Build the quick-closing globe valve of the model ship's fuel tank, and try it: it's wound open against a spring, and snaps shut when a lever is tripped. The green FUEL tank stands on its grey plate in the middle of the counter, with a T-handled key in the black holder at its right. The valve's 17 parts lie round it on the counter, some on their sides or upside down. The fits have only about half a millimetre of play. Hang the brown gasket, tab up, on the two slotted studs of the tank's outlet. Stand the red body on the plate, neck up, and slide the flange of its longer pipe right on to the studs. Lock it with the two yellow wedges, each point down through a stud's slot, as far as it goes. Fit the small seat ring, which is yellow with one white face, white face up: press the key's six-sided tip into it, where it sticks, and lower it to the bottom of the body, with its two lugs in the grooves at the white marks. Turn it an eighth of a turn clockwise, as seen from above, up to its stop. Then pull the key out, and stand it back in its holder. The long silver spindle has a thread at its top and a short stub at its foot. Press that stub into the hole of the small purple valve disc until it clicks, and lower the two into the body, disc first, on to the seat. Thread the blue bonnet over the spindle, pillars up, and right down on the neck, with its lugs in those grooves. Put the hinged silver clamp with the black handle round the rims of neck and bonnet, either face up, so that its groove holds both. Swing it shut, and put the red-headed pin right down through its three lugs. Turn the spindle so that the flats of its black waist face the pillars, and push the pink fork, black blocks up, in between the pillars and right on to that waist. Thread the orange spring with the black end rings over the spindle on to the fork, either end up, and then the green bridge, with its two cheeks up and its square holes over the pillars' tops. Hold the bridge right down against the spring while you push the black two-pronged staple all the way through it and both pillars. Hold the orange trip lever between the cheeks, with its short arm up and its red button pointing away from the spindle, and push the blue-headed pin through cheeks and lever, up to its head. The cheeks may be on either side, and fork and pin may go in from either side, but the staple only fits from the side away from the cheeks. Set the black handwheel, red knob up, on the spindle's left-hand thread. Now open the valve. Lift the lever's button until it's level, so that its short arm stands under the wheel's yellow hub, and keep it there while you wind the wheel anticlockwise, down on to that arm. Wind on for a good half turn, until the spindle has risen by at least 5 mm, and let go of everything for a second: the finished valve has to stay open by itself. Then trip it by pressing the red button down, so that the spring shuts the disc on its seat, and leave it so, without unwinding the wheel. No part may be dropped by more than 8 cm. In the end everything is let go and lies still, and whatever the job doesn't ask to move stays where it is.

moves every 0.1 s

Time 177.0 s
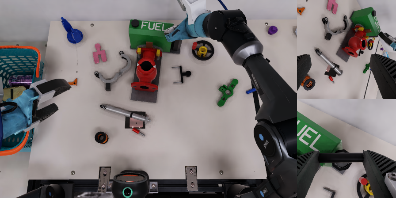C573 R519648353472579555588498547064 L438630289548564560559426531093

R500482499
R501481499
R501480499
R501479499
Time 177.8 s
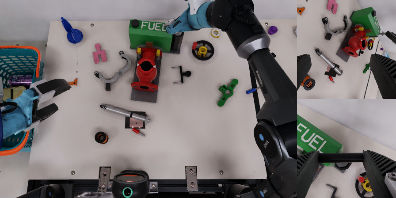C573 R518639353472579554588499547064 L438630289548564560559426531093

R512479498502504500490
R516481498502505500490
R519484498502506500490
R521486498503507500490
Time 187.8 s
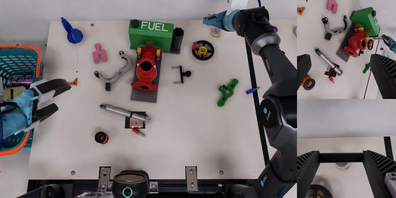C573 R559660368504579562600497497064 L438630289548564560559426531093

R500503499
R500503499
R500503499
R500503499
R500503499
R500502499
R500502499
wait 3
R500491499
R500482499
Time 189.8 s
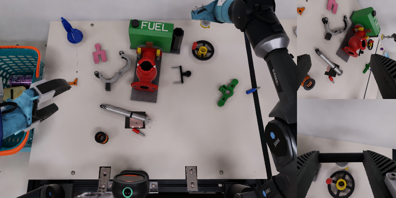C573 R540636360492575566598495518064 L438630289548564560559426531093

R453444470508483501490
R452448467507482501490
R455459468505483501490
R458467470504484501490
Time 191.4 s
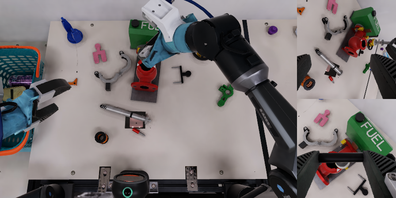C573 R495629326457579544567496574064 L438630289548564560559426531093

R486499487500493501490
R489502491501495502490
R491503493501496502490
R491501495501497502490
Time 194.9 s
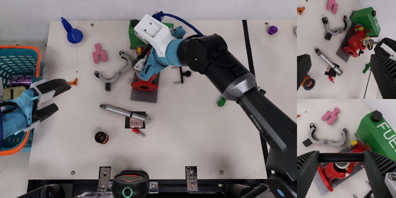C573 R490637323452576543562494579064 L438630289548564560559426531093

R501528496497500498490
R502531495496500497490
R503535494495500496490
R504539493494499496490
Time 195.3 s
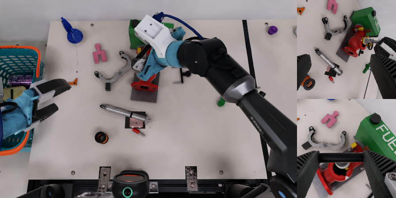C573 R490637324450574546562494578064 L438630289548564560559426531093

R504542493494499495490
R504545493493499495490
R505547491492499494490
R506550491492499493490
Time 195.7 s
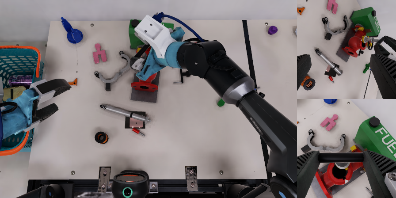C573 R489637325449572548563493577064 L438630289548564560559426531093

R506553490491499493490
R507555489491498492490
R508555488490498492490
R508555487489498492490
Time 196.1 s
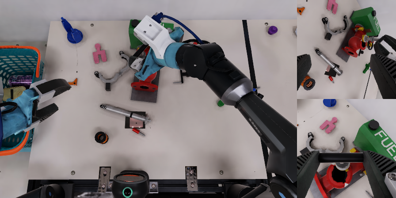C573 R488637326448570550563492577064 L438630289548564560559426531093

R508555486489498491490
R509555485488498491490
R509555485488498491490
R509555485488498491490
R509555485488498491490
R509555485488498491490
R509555485488498491490
R509555485488498491490
R509555485488498491490
R509555485488498491490
R509555485488498491490
R500500500500500500490
hold
R501506499
R501507499
R500502499
R498494498500500500490
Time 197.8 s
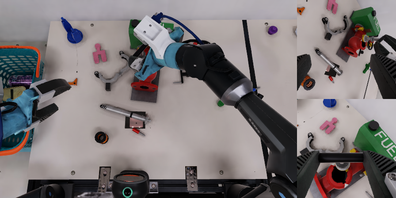C573 R488637326448570550563492577064 L438630289548564560559426531093

R497489498
R498491499
R499493499
R500496499
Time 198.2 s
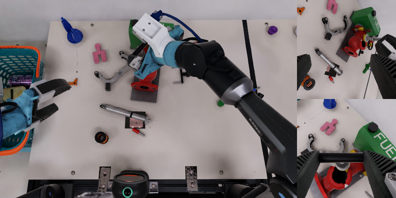C573 R487635326448570550563492577064 L438630289548564560559426531093

R500497499
R500497499
R500497499
R500497499
R500497499
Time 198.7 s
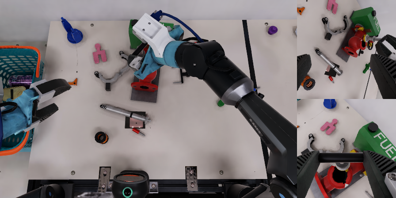C573 R488635326448570550563492577064 L438630289548564560559426531093

hold
hold
hold
hold
R503502498499499499490
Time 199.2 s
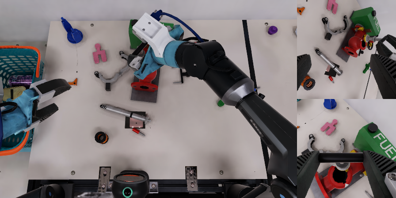C573 R488634325448570550563492577064 L438630289548564560559426531093

R505502496497499498490
R507503494496499498490
R507502493496499498490
R509502494496499498490
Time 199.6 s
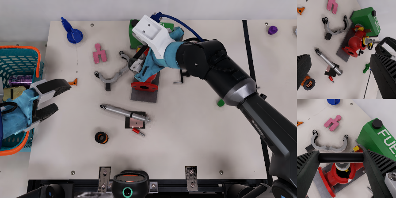C573 R488635322449573546561494579064 L438630289548564560559426531093

R510502495496500497490
R508502497497500498490
R506501500
R505501502
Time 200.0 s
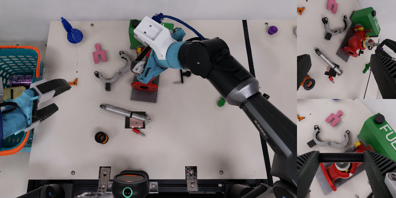C573 R490635321450575543560495580064 L438630289548564560559426531093

R504500502
R504501502
R503501502
R503501502
hold
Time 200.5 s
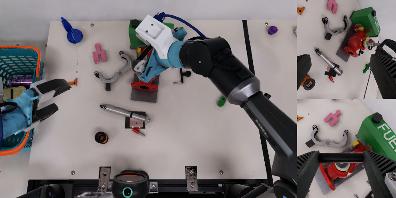C573 R491635322450575544561495579064 L438630289548564560559426531093

hold
hold
hold
hold
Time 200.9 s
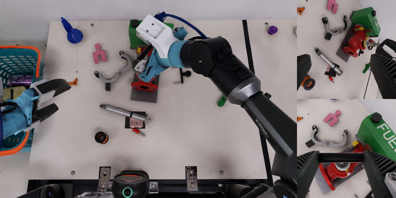C573 R491635322450575544561495579064 L438630289548564560559426531093

hold
hold
hold
R501502499
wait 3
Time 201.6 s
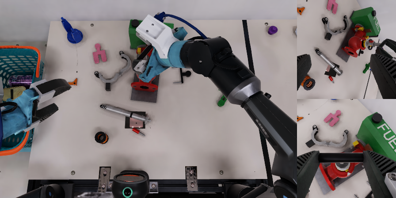C573 R491635322450575543561495579064 L438630289548564560559426531093

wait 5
R500498502
R500498502
R499498502
R499498502
R499498502
R499498502
R499498502
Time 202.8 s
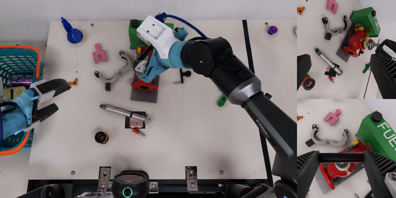C573 R491635322450575543561495579064 L438630289548564560559426531093

R499498501
hold
hold
hold
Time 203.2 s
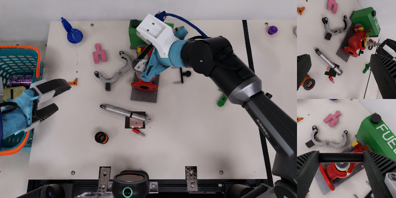C573 R491635322450575544561495579064 L438630289548564560559426531093

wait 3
R499506500500500499490
R498510499501501499490
R498514499
R499517499
R499518498
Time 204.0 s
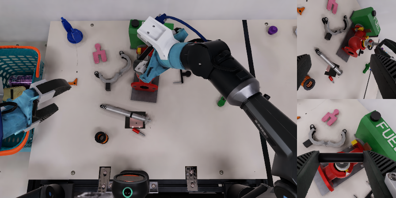C573 R491637322451574545563494578064 L438630289548564560559426531093

R498518498
R498521497
R498525496498498498490
R499529494497498497490
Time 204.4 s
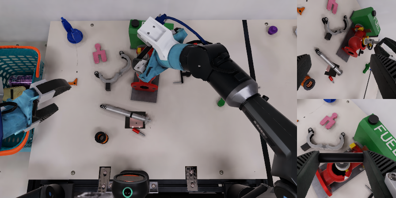C573 R491637324449572548563493577064 L438630289548564560559426531093

R500533493497498497490
R500537493496499497490
R501541491495498496490
R502541490494498495490
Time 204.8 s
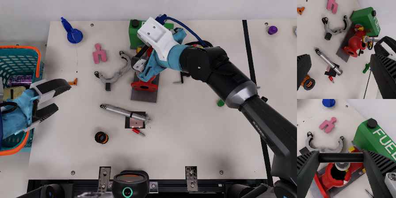C573 R490637325448568551564492577064 L438630289548564560559426531093

R503544488493498494490
R504547488492498493490
R504549487492497493490
R504552486491497493490
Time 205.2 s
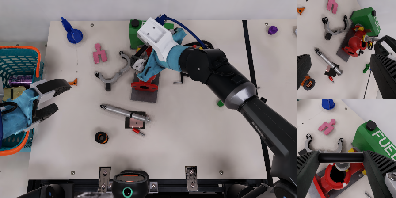C573 R489637326447567552564491576064 L438630289548564560559426531093

R504555485491497492490
R504558484490497492490
R505557484490497492490
R505557483489497491490
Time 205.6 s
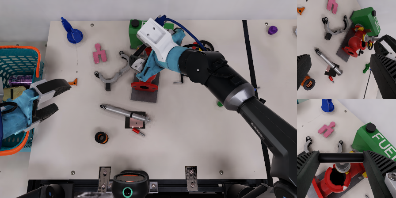C573 R488637326446565554565491576064 L438630289548564560559426531093

R506557483489496491490
R506556483488496491490
R506557482488496490490
R507557482488497491490
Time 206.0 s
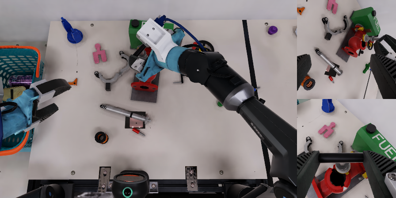C573 R488637326446564554565491576064 L438630289548564560559426531093

R507556482488497491490
R507557482488497490490
R507557482488497491490
R507557482488497491490
R507557482488496490490
R507556482488496490490
R507557482488496490490
R507557482488496490490
R500500500500500500490
hold
R501507499
R501507499
R500502499
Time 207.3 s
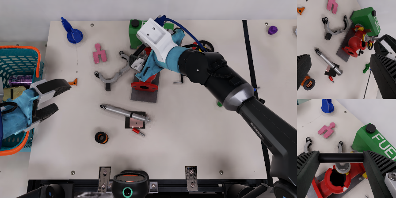C573 R488637327446564554565491575064 L438630289548564560559426531093

R498494499500500501490
R498490499
R498491499
R499493499
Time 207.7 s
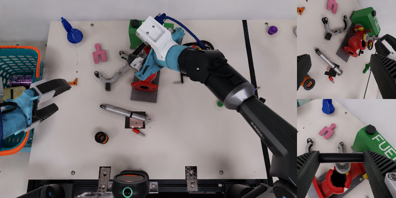C573 R488636327446564554565492575064 L438630289548564560559426531093

R499495499
R499496498
R499496499
R499496499
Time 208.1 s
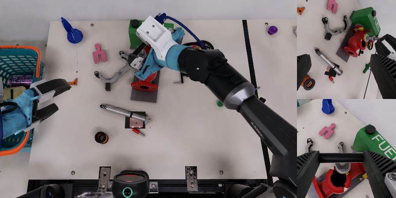C573 R488635327446564554565492575064 L438630289548564560559426531093

R499496499
R499496499
R500497499
R500498499
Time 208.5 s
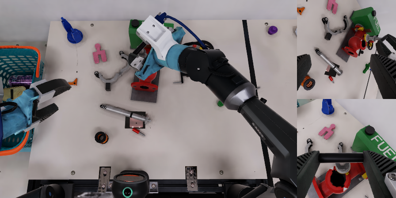C573 R488635327446564554565492575064 L438630289548564560559426531093

hold
hold
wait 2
R502502496498499499490
R504502493497498499490
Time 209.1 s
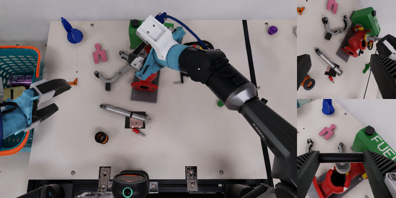C573 R488634326445564554565492576064 L438630289548564560559426531093

R505503491497498498490
R504502494498499499490
R505503494497499499490
R507505493497498498490
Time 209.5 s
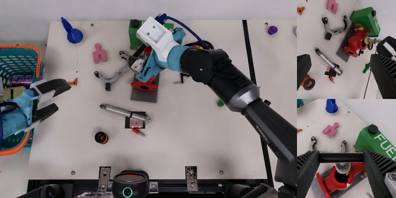C573 R488634324445566551563493577064 L438630289548564560559426531093

R508507492496498498490
R508506492496498498490
R506506494497499498490
R504506496
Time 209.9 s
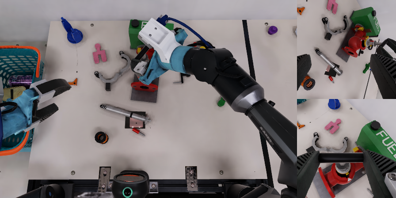C573 R489634322445568549561494579064 L438630289548564560559426531093

R503506498
R503505499
R503505499
R503505499
R503505499
R503504500
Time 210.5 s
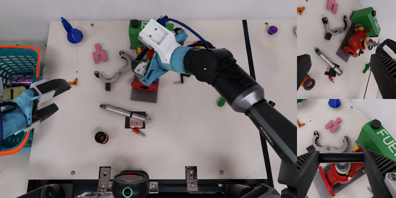C573 R490635321445568548561494579064 L438630289548564560559426531093

R502503500
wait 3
R501501500
R501502501
hold
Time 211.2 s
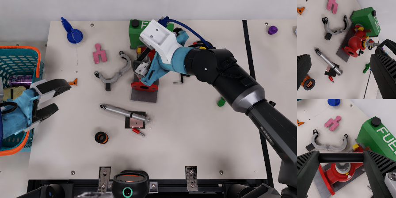C573 R491635321446569548561494579064 L438630289548564560559426531093

hold
hold
hold
R498500500
R497500500
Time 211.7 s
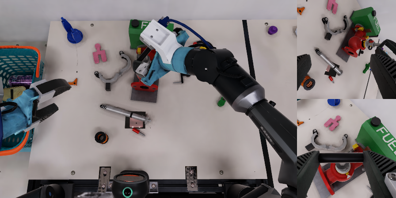C573 R491635321446569548561494579064 L438630289548564560559426531093

R497500500
R497500499
R497500500
R497500500
R497500500
R497500500
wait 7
R502504501500500501490
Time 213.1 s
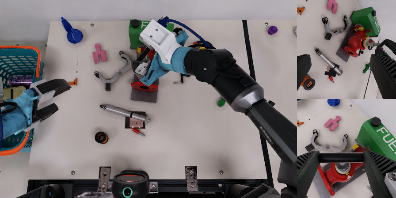C573 R490635322446569548562494579064 L438630289548564560559426531093

R503508501
R502512501
R502515500
R503515501
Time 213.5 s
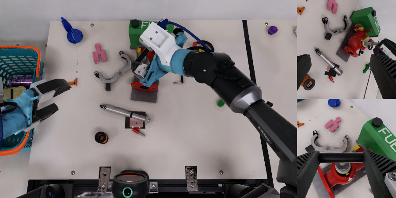C573 R490637322444567549562494579064 L438630289548564560559426531093

R504518500
R504522499
R504526498497500498490
R505530497496500498490
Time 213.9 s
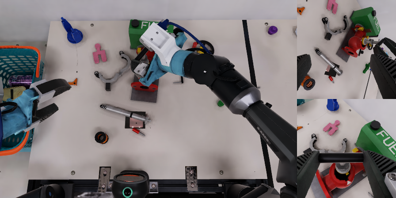C573 R489637323443564552563493578064 L438630289548564560559426531093

R505534496495500497490
R505538494495499496490
R505542493494499496490
R505544492493498495490
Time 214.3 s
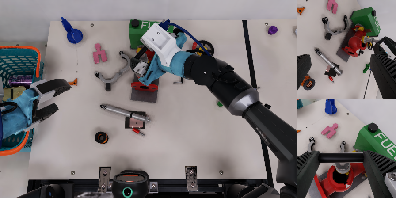C573 R489637324442561554564493576064 L438630289548564560559426531093

R505547491492498494490
R506549490492497494490
R506552489491497493490
R506554489491497493490
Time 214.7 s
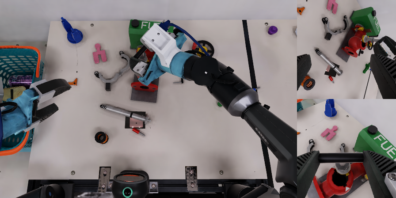C573 R488637325441559555564492576064 L438630289548564560559426531093

R507557489490498493490
R508556488490498492490
R508556488490497492490
R508556487489497491490
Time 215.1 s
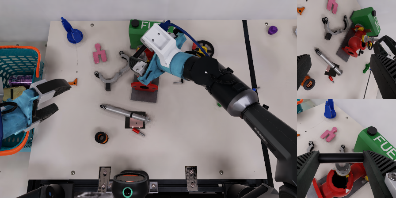C573 R488637325441558556565493576064 L438630289548564560559426531093

R508556486489497491490
R509556486489497491490
R509556486489496491490
R508556486489496491490
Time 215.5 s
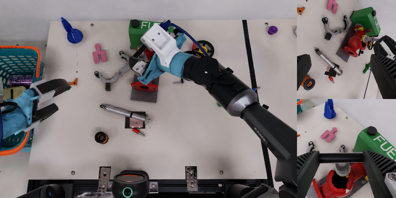C573 R488637326441557556565493575064 L438630289548564560559426531093

R508556486490496491490
R509556486489496491490
R509556486489496491490
R509556486489497491490
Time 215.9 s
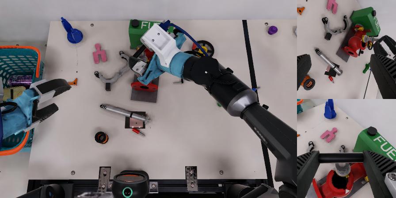C573 R488637326441557557565493576064 L438630289548564560559426531093

R509556486489497491490
R509556486489497491490
R500500500500500500490
hold
R501506499
R501507499
R500502499
R499493499499500500490
R499489499
R498490499
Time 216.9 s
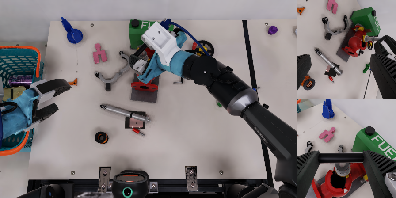C573 R488636326442558557566493575064 L438630289548564560559426531093

R498492498
R498494497
R498495497
R498495497
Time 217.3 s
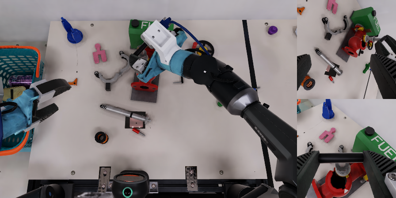C573 R488636326442558557566493574064 L438630289548564560559426531093

R498495497
R498495498
R499495499
R500496499
